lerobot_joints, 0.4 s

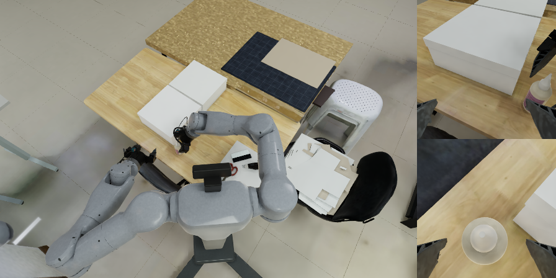R joints -8 -83 -24 -69 65 28 28, 418 152 76, 0 50 -87, 100 0 0, 75. L joints 161 -28 -131 -132 -64 18 5, 358 297 178, 78 -23 -58, -28 -96 1, 83. Camera -182 18 1267, 47 -2 -89, -7 -100 -2
{"right_j1.pos": -8.3, "right_j2.pos": -82.8, "right_j3.pos": -24.3, "right_j4.pos": -68.5, "right_j5.pos": 65.0, "right_j6.pos": 27.6, "right_j7.pos": 27.5, "right_grip.pos": 91, "left_j1.pos": 161.0, "left_j2.pos": -28.1, "left_j3.pos": -130.7, "left_j4.pos": -131.8, "left_j5.pos": -64.2, "left_j6.pos": 17.9, "left_j7.pos": 5.3, "left_grip.pos": 100}

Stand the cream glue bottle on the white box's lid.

{"right_j1.pos": -9.8, "right_j2.pos": -84.4, "right_j3.pos": -24.9, "right_j4.pos": -66.0, "right_j5.pos": 64.4, "right_j6.pos": 26.5, "right_j7.pos": 28.0, "right_grip.pos": 41, "left_j1.pos": 161.0, "left_j2.pos": -28.1, "left_j3.pos": -130.7, "left_j4.pos": -131.8, "left_j5.pos": -64.2, "left_j6.pos": 17.9, "left_j7.pos": 5.3, "left_grip.pos": 100}
